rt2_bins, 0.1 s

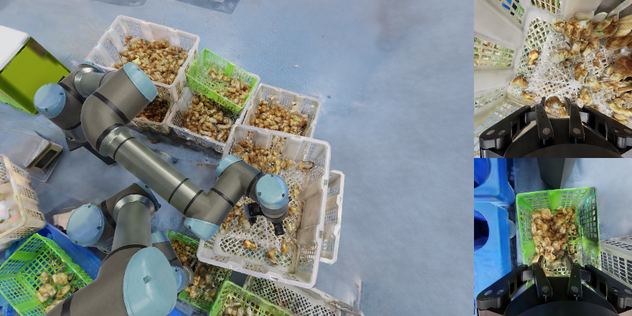R 154 -502 158, 0 0 -100, 84 54 0, 55. L 531 -487 417, 13 -12 -98, 33 94 -7, 45. Camera 348 -548 1290, 18 34 -92, 89 -46 0

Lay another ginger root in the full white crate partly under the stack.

0 128 128 128 128 128 128 97 136 140 139 126 128 130 240
